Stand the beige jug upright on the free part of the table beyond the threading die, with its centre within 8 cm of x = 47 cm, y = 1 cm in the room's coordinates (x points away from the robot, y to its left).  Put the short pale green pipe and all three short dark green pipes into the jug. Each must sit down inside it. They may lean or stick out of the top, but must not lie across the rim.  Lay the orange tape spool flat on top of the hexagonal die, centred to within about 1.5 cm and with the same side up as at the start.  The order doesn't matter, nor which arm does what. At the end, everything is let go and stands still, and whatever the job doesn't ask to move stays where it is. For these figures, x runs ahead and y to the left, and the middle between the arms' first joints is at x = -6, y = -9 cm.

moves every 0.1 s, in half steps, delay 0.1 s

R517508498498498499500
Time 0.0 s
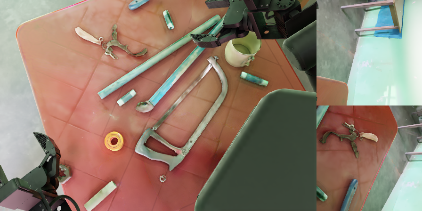C573 R521658359426557535541498591108e613646275 L409657273437525573576501565109e507651165

R534516499500496497500
R555528498498496493500
R565534496495494493500
R571534498496494492500e557456474
R572536499496494492500e560450476
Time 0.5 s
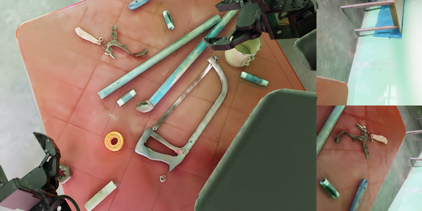C573 R531662358426560530536498593108e620641270 L409657273437525573576501565108e507651165

R575536499497494490500
R574538497496494492500
R572536496498494493500
R572536496496494492500e541452484
R572536496495494493500e543450491
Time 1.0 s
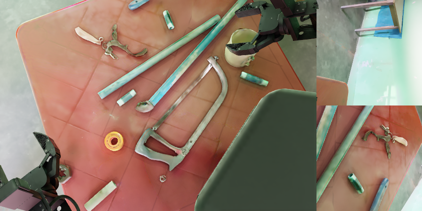C573 R548670357427564524530498595108e630631264 L409657273437525573576501565108e507651165

R574534497496494492500
R573536495496494492500
R567532497498494493500
R546522501498496496500e523470503
R537516499498498496500e522468507
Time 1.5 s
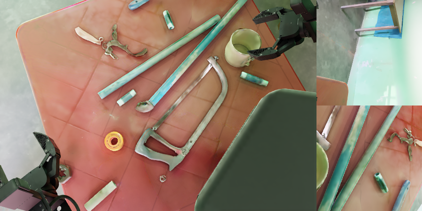C573 R564677356429568518524499597108e637623262 L409657273437525573576501565108e507651165

R538518497499496494500
R537518499498496496500
R530514498
R518508499500498497500
R516508500e514480508
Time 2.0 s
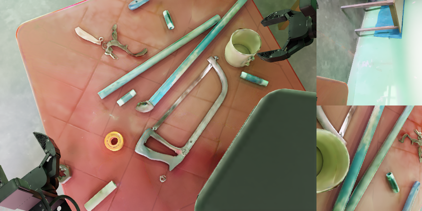C573 R571681356431570516521499598108e640618263 L409657273437525573576501565108e507651165

R514506498e515478510
R517510495497498498500
R512508497
R511506499498498499500
R511506499
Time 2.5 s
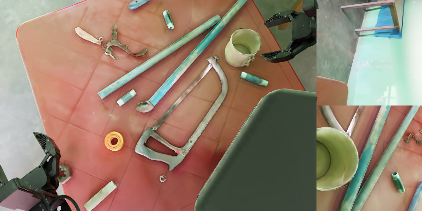C573 R575682356431571514520500598108e642615264 L409657273437525573576501565108e507651165

R511504499
R507502501
R503502500e506490505
Re506490505
hold
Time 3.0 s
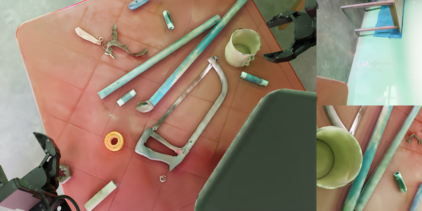C573 R576683356431571514520500598108e643614265 L409657273437525573576501565108e507651165

hold
hold
R486518499501498498500
R470534499
R458540502
R455542505
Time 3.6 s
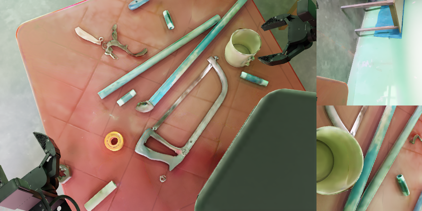C573 R573688356432572514519499598108e642616266 L409657273437525573576501565108e507651165

R457542506
R458540508
R469528506
R478518505
R492510504500500500461
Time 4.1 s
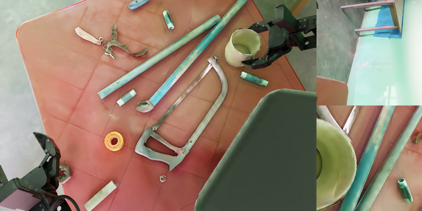C573 R564697357432572514519500598108e640621271 L409657273437525573576501565108e507651165

R496506502500500500461
R499502502500500500465
R499498502500500500477
R500482500500500500477
R500466500500500500477
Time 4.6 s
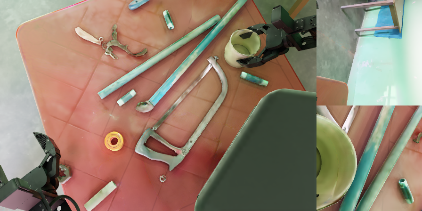C573 R563697357432572513519500598093e639622272 L409657273437525573576501565108e507651165

R499444502
R500430503
R500454503
R502484501
hold
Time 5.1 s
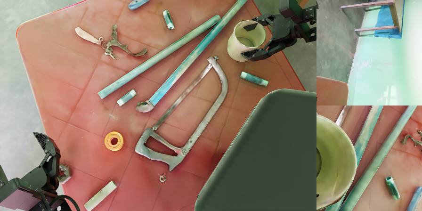C573 R563686357432572513519500598093e641619271 L409657273437525573576501565108e507651165

hold
hold
R483498492500498500490
R466498485500496500490
R446496478500492500490
R437496473500490500490
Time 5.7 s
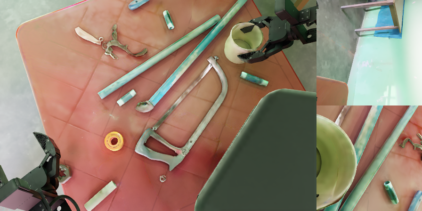C573 R559686355432572512518500598093e641619272 L409657273437525573576501565108e507651165

R431496471502488501490
R431496471502488501490
R431494471500490500490
R430494472500490500490
R428494471502488501490
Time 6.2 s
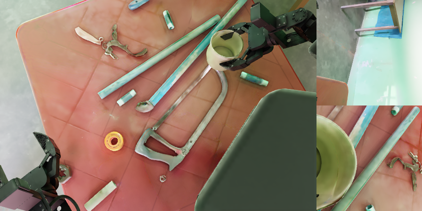C573 R543686348431572506509501600093e639621277 L409657273437525573576501565108e507651165

R431496471502488501490
R431494471502488501490
R430494472502490501490
R430494472502490501490
R430494469502488501490
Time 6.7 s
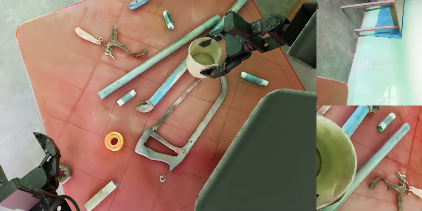C573 R526685340431572500500500600093e635626286 L409657273437525573576501565108e507651165

R431494471502488501490
R430492472502488501490
R430492472502490501490
R430492472502490501490
R428492471502488501490
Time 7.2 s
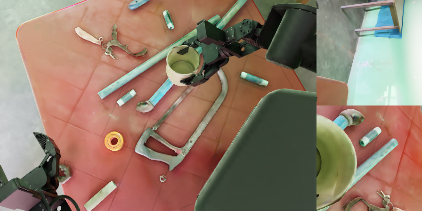C573 R510685333431572494491500600093e627631297 L409657273437525573576501565108e507651165

R430492472502488501490
R430494472502490501490
R430494475502490501490
R429492474502490501490
R430492475502490501490
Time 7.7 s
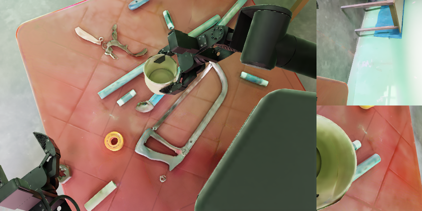C573 R493684325432573488482500598093e614637306 L409657273437525573576501565108e507651165

R430492472500488503490
R432494474502490501490
R430496472502490501490
R428496471500490503490
R432498474502490501490
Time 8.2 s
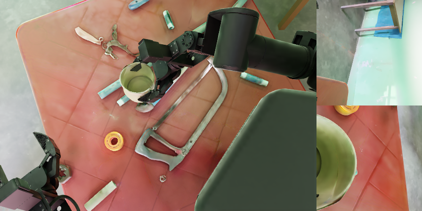C573 R477684318433572482474500596093e599642313 L409657273437525573576501565108e507651165

R431498471500490500490
R431498471500490500490
R430500472502490501490
R432500474502490501490
R433500472502490501490
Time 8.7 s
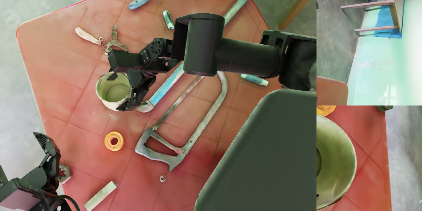C573 R460685310435572476466501594093e582643316 L409657273437525573576501565108e507651165

R432500474502490501490
R431500471500488500490
R433504472502490501490
R432506474502490501490
R439516474500490500490
